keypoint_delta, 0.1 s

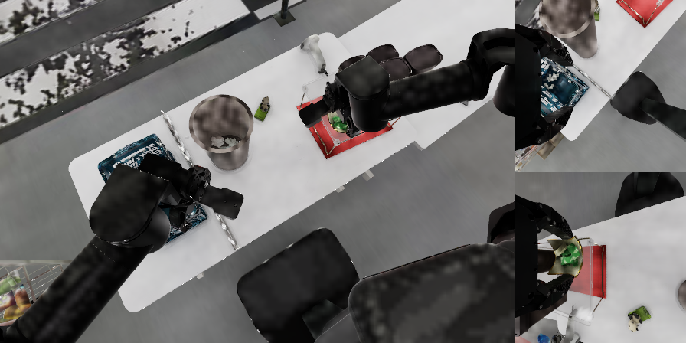R 269 781 414, 24 96 12, -42 0 91, 82. L -154 681 129, -1 100 0, -34 -1 -94, 96. Camera 956, 0 95 30, 100 0 0

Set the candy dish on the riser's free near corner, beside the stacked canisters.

R499510500496500510504500490 L500500500498500496502500505
